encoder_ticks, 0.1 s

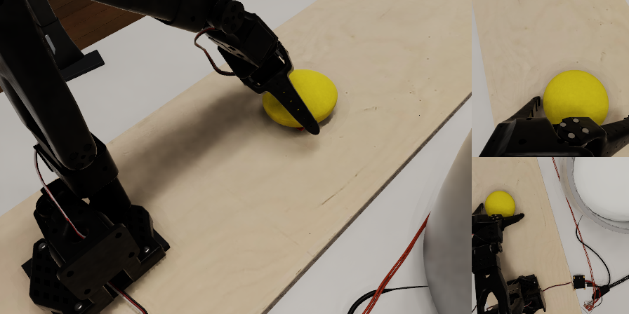R joints 89 4 36 16 -110, 257 -1 20, 56 1 -83, -31 -93 -22, 95. Camera -3 -244 312, 39 53 -76, 71 -69 -11
3062,2093,2461,2226,796,95

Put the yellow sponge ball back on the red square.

3062,2088,2455,2236,794,97
